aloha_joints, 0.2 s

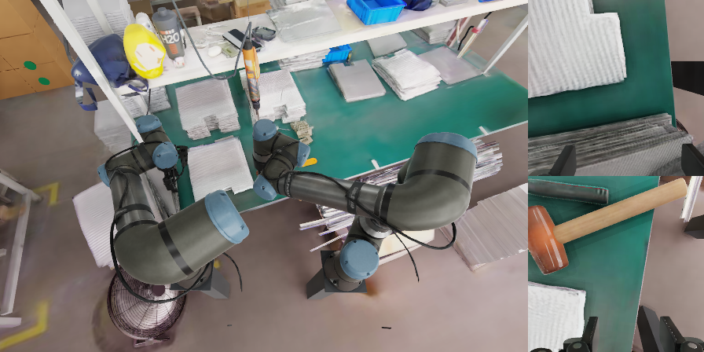R joints -30 -89 -117 -64 91 122, 337 19 173, 0 0 -100, -88 -47 0, 54. L joints -55 -72 -127 -78 95 113, 309 388 174, -18 -4 -98, -96 -21 18, 87. Camera -192 -1 1055, 52 2 -85, 1 -100 -1
[-0.958, -1.263, -2.222, -1.368, 1.660, 1.971, 0.99, -0.525, -1.546, -2.035, -1.108, 1.583, 2.130, 0.61]

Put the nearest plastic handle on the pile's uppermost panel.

[-0.958, -1.263, -2.220, -1.369, 1.661, 1.971, 1.00, -0.548, -1.555, -2.038, -1.095, 1.587, 2.108, 0.62]
